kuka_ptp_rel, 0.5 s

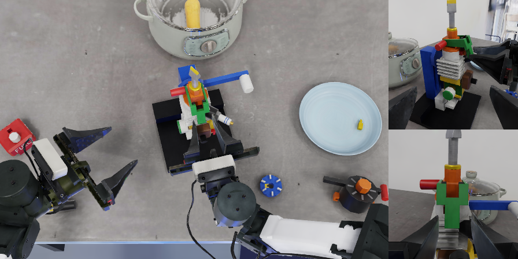R joints 61 95 35 64 47 -4, 318 -20 199, 98 21 1, 21 -98 2, 33. L joints -10 48 23 17 42 7, 264 137 221, 60 -79 -13, -80 -60 1, 80. Camera 2 6 878, 41 -1 -91, -2 -100 0

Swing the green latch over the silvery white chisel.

R: PTP_REL {A1 -0.78, A2 0.79, A3 0.75, A4 0.20, A5 -0.86, A6 -0.33}
R: GRIP(0.0)
L: GRIP(79.7)
